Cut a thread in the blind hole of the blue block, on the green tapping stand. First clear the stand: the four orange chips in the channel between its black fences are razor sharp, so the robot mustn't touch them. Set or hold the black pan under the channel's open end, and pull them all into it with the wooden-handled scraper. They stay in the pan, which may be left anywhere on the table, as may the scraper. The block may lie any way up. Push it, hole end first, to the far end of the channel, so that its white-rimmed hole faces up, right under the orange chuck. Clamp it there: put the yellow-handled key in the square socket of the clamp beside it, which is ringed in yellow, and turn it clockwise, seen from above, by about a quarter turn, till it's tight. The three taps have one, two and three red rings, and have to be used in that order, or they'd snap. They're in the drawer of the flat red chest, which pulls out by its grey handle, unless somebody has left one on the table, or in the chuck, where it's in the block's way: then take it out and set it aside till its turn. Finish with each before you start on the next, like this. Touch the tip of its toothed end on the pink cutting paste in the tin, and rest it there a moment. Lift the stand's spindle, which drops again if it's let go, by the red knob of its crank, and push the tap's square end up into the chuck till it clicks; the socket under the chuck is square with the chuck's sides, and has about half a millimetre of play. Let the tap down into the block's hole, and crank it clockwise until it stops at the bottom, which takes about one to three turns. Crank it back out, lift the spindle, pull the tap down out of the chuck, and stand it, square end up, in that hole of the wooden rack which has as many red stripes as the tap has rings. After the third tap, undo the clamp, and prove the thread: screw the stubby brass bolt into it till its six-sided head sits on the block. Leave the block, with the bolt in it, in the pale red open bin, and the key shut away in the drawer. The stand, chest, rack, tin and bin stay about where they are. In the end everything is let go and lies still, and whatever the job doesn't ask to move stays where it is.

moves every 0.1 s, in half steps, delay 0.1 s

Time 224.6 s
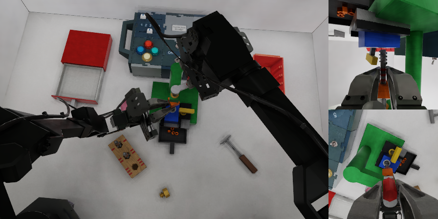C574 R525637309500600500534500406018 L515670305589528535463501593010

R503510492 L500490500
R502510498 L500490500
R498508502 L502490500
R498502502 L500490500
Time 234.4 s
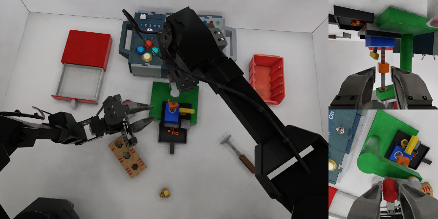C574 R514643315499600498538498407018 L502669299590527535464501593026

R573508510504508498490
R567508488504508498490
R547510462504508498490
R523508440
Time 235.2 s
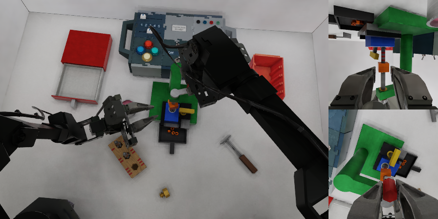C574 R525644306500600501531501405018 L502669299590527535464501593026

R450508434498492500490
R445508440498492500490
R448506452500492502490
R451508468502492502490
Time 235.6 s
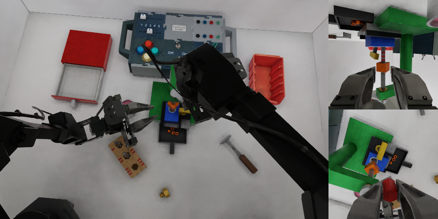C574 R521644297501600500532499405018 L502669299590527535464501593026

R464506483
R473508486
R469508490
R467506495
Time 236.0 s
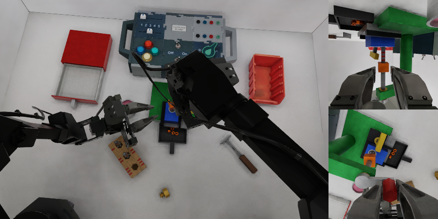C574 R518644295501600501532501405018 L502669299590527535464501593026

R464506497
R462506501
R458508505
R460508505
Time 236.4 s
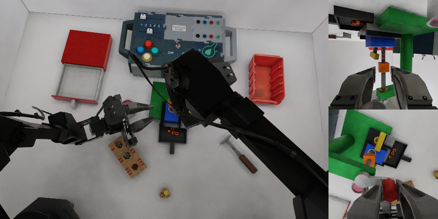C574 R517644295502600500532499405018 L502669299590527535464501593026

R462508503502496504490
R466508501502496504490
R468508501502496504490
R470508502502496504490
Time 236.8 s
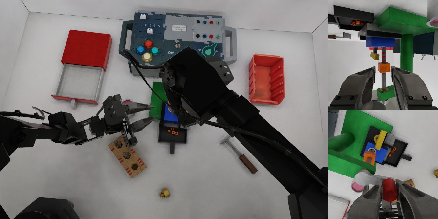C574 R516643295503600499533498406018 L502669299590527535464501593026

R470508502502496506490
R472510500
R472508502502496504490
R472510500
R472510502
R472508502
R472510502
R474508502502498504490
R455506492502496504490
R434506479502496504490
R434504497504494504490
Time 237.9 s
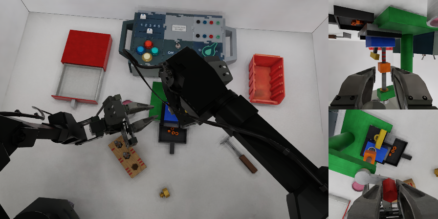C574 R515643295503600499531498405018 L502669299590527535464501593026

R435506513502492506490
R447508534502492506490
R464506553502494506490
R492506571504496504490
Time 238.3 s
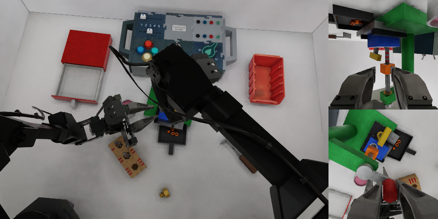C574 R508643297501600498534498406018 L502669299590527535464501593026

R515506587506500502490
R544508601508506499490
R567508613508510497490
R592508623510514495490
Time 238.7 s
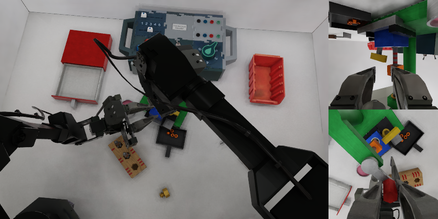C574 R501643300498600495542496409018 L502669299590527535464501593026

R602508614511520493490
R611508603511524493490
R616508599511526491490
R618508599511526491490
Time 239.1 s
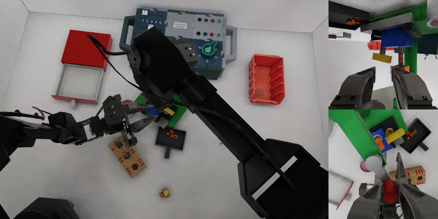C574 R498643303496600494546497411018 L502669299590527535464501593026

R618506599511526491490
R618508599511526491490
R618508599511526491490
R618506599511528491490
R616508597511528491490
R616508599511526491490
R618508599511528491490
R618508599511528491490
R616508599511526491490
R500500500500500500490
R500500500
R509498509
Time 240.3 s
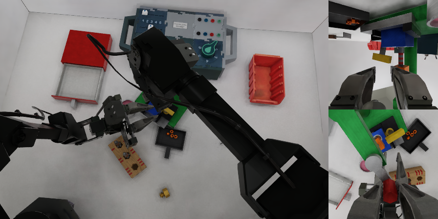C574 R498644302496600494546496411018 L502669299590527535464501593026

R509498513
R509500513
R509498515
R509500515
R509498513504502502523 L473492490500500500480
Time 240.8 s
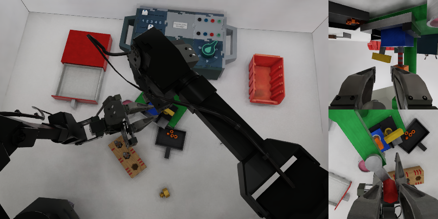C574 R498644302497600493546495411018 L502669299590527535464501593026

R509498515504502502523 L446484480500500500480
R507498515504502502519 L432476481500498500489
R509496511 L448488498502506504500
R507496507 L469500511501518510500
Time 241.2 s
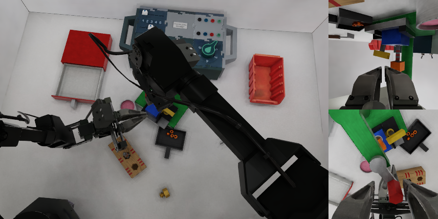C574 R499644303496600494546497411039 L494668296590528534464502593004

R504476504506508498500 L484518527499530516500
R502456502508516495500 L492524545501536518500
R498440500509520493500 L494532551502540520500
R494434498511520493500 L494540551500540522500
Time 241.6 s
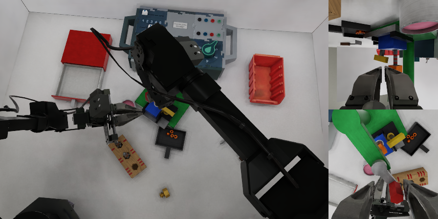C574 R501641305498600497539498408040 L492671300592536517482501598004

R490454495510512495500 L494540551500540522500
R489472493506504500500 L496542548500540522500
R491488493 L501538534501528516500
R494492495 L511534517503516508500
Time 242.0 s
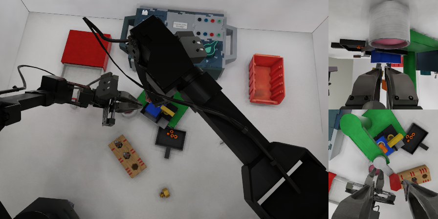C574 R501635305501600501533501405040 L491678307588548495505502600004

R492492495 L520522500502506502500
R494494495 L525514492
R494494495 L525506488
R494496497 L525504484
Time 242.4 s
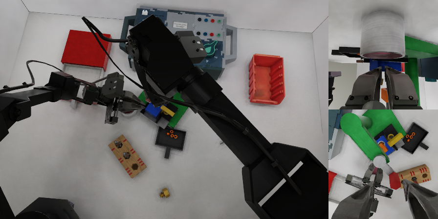C574 R500634304500600501533501405040 L493681307586550492509501600004

R496498498 L528500478
L536498473
L544496468502508500500
L551494464502510500500
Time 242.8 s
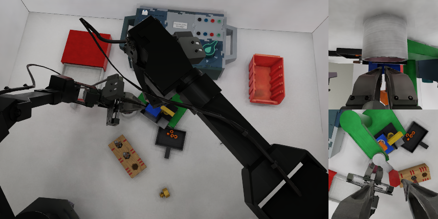C574 R500634304500600502533501406040 L493682307587550496504501600003

L557494459502512500500
L564494453502514498500
L564490453502518498500
L568492448500518498500
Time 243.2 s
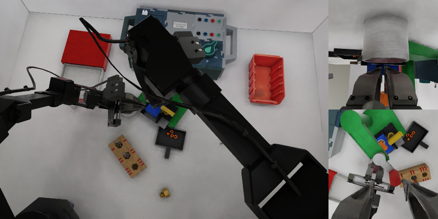C574 R500634304500600502533502406040 L493683307586551499500501600003

L574490444500520498500
L578490443500520498500
L579488441502522498500
L579488441502522496500
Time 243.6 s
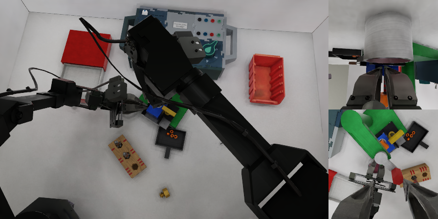C574 R500633304500600502533502406040 L495683307586551500499501600002

L577488441502522496500
L572488444500522496500
L564488451502520496500
L561488455502518498500
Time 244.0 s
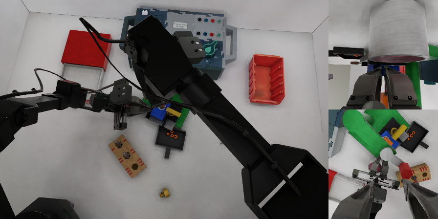C574 R500633304500600502533502406040 L498683305586551499501501600002

L559488455502518496500
L557488457502518498500
L559488455502520496500
L559488455502520496500
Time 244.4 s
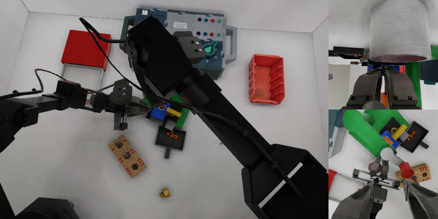C574 R500633304500600502533502406040 L498683305586551499500501600002

L558488453500520496500
L558488453500520496500
L556490453500520498500
L557488455502520498500
L558488453500520496500
L559490455502518496500
L558488453500520496500
L559490455500520498500
L559488455500520496500
L559488455500520496500
R513500493 L562488447502520498500
R527500484 L565488438500520496500
R538500479 L569486434500520496500
R542500478 L574484428502522496500
R544502478 L576484428502522498500
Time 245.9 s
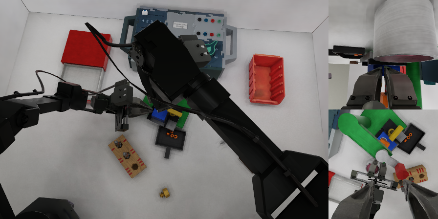C574 R503633302500600502533502406040 L499683304586551500499502600002

R546504476 L577484432502522498500
R544504476 L577486432502522496500
R542506478 L575488436502520496500
R533506485 L567490438502520498500
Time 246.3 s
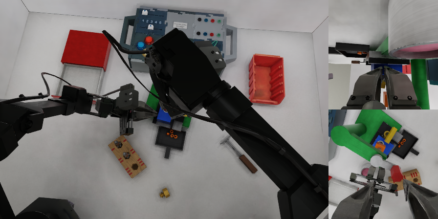C574 R509633298500600503533502406040 L503682301586551499500502600002

R527506486 L565490440502522498500
R525508486 L564488445502522498500
R525508486 L564488445502520496500
R525508488 L566490442502520498500
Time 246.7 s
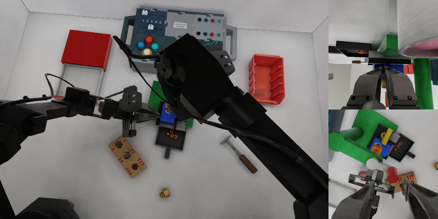C574 R513633296500600503533503406040 L505682299586551499500502600002

R519508490 L564490445502520496500
R514508495 L562490445502520498500
R508508495 L564490445502520498500
R508508497 L566492442502518498500
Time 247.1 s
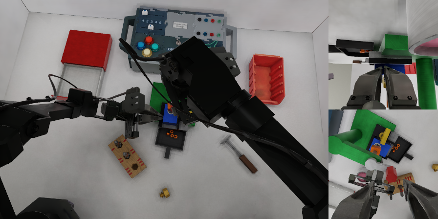C574 R515632295499600503533503406040 L507682298586551499501502600002

R508508497 L562490445502518496500
R508508497 L558490447502518496500
R504504500 L552488452502520496500
L550488454502518496500
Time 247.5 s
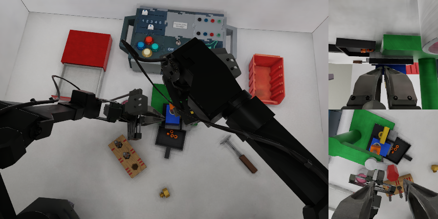C574 R516633295500600502533502406040 L508683297586551499501501600002

L550488454502518496500
L550488454500518496500
L550488454500518496500
L550488454502518496500
L548488454502518496500
L548490454502518498500
L550488454500518496500
L548488454502518496500
L548488454502518496500
R502514494498498500500 L525490466502518498500
R507530487496498500500 L502490480502518498500
R507544489 L487486493500514496500
R503554494 L473482514502506494500
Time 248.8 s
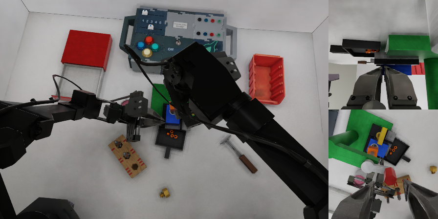C574 R517638293500600500534500406040 L508682293586551491509502600002

R500538498 L472474526503484490500
R500522500 L478468528505468488500
R500510500 L489462517505462484500
R500510500 L495456514505460484500
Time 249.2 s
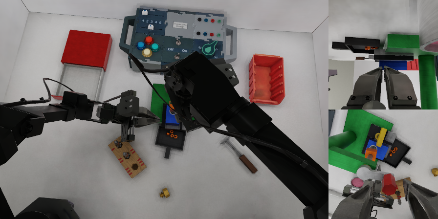C574 R517641293499600501534501406040 L504680296589546501499501600002

R498510500 L499468510505472490500
R500510500 L499470510503476490500
R500508500 L500472504503476490500
R500508500 L500470506505476490500
